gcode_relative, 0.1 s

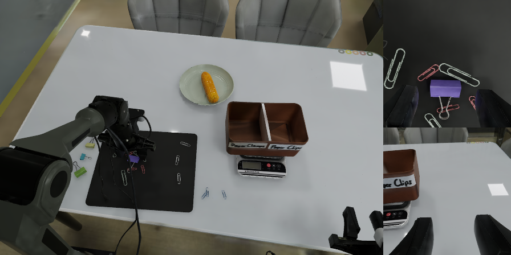R 191 -289 177, 95 0 -32, 1 -100 3, 36. L 306 266 41, -1 -2 -100, -6 -100 2, 50. Camera 4 35 733, 52 9 -85, 18 -98 0

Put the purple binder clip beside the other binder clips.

T1 G91 G1 X0.0 Y0.0 Z0.0 A0.0 B0.0 C0.0 S35.9
T2 G91 G1 X0.3 Y0.0 Z-4.3 A-0.1 B0.0 C1.4 S51.1
